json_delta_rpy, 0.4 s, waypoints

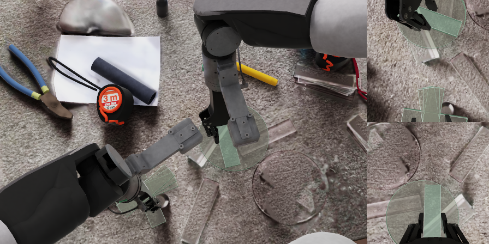R 352 -133 30, -41 10 -91, 26 97 0, 29. L 329 54 24, 3 -20 -98, -99 -13 0, 51. Camera 126 80 1050, 27 -14 -95, -47 -88 0

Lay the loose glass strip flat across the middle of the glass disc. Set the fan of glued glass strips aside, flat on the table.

{"right": {"position": {"x": -0.6, "y": -0.8, "z": -6.6}, "rotation": {"roll": -0.1, "pitch": 0.1, "yaw": 0.1}, "grip": 0.22}, "left": {"position": {"x": -0.2, "y": 0.0, "z": 16.5}, "rotation": {"roll": 0.1, "pitch": 0.0, "yaw": 0.1}, "grip": 0.74}}
